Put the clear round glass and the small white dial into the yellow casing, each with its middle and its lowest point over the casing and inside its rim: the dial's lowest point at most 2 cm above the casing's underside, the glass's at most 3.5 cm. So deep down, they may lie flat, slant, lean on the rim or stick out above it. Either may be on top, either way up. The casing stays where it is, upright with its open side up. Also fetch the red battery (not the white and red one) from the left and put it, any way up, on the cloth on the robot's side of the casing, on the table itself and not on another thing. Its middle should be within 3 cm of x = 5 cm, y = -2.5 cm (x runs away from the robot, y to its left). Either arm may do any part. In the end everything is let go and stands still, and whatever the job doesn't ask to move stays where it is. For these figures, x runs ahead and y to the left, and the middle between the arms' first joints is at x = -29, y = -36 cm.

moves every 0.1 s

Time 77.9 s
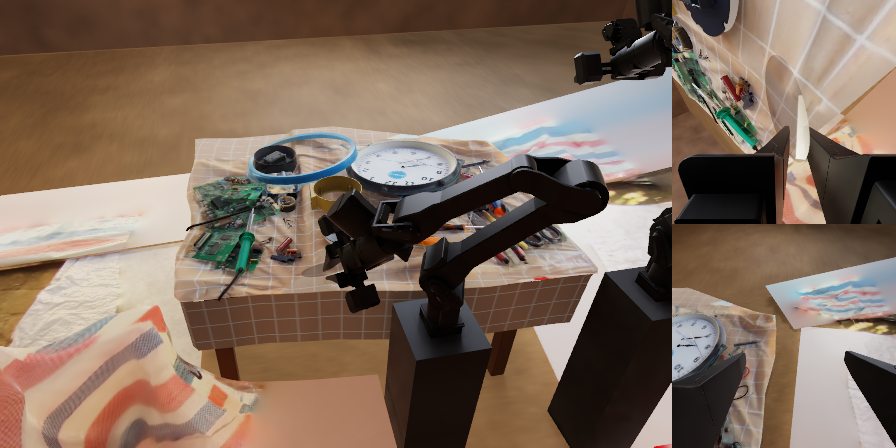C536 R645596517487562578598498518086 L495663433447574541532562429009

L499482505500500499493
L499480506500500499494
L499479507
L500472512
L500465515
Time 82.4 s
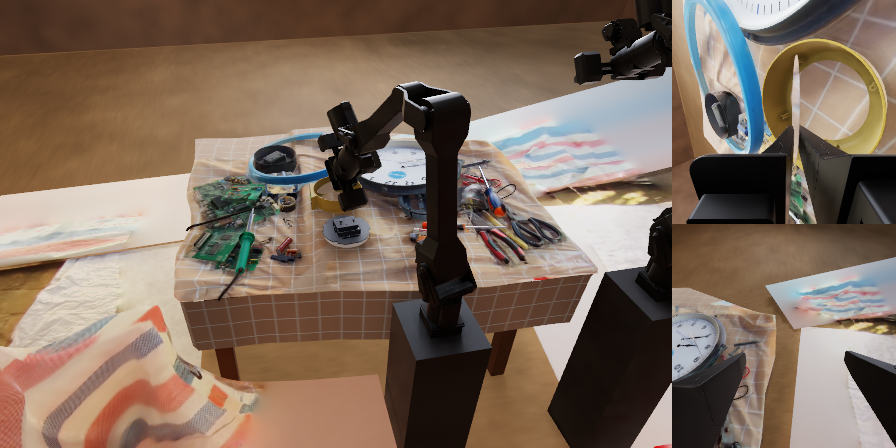C536 R645597517487562578598498518086 L499658508474577559531564430012

L501502497500500500524
L502502497500500500507
L502500496500500500512
L503500495500500500505
L503499493500500500505
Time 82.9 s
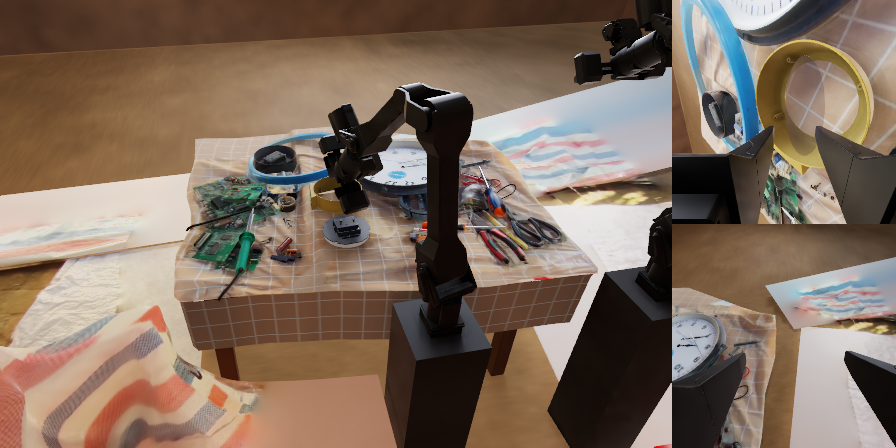C536 R645597517487562578598498518086 L500658506475577559531564430036

L503497492
L504492491500500500513
L505489489500500500512
L507474485500501500532
L508463481500500500528
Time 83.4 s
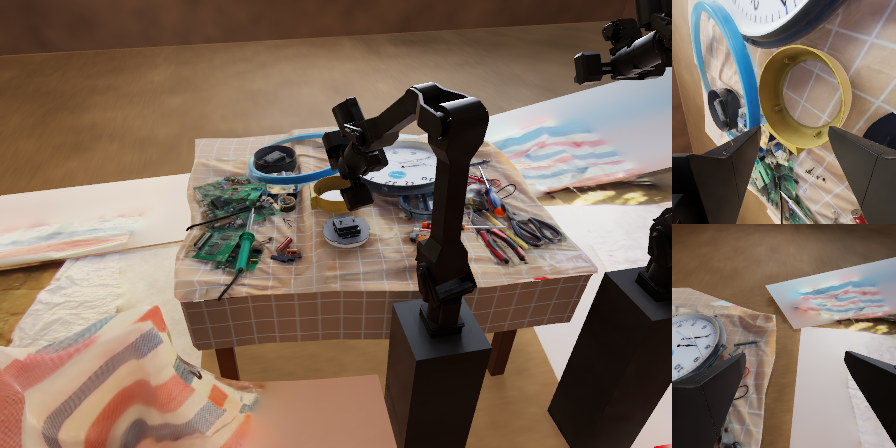C536 R645597517487562578598498518086 L502650500475577559531564430069

L505474487500500500517
L502491496
hold
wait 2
L500502499498500500500
L500506496495501499500
